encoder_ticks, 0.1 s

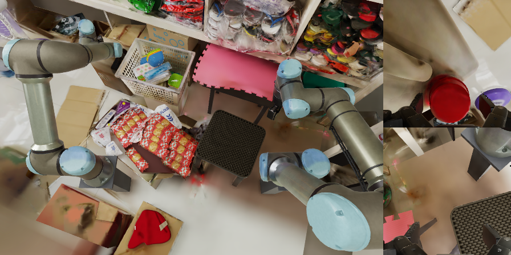R joints 93 -119 136 -106 -102 -43, 256 -386 159, -2 -21 -98, -73 67 -13, 88. L joints 87 -42 84 -158 -68 -28, 810 669 2, 40 35 -84, -53 84 10, 81. Camera -223 -5 1064, 40 2 -92, 2 -100 -2
3102,691,3601,838,885,1554,88,3039,1572,3005,254,1269,1731,81

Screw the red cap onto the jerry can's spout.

3102,691,3601,838,885,1554,88,3033,1549,3020,263,1270,1726,81
